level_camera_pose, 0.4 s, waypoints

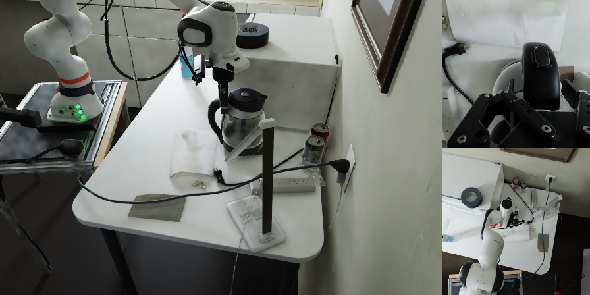R 5 620 962, -1 100 2, -3 -2 100, 69. Camera 795, 0 64 76, 100 0 0
R501655491499600502497498600069

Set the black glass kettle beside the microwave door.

R501655490499600500498500600070
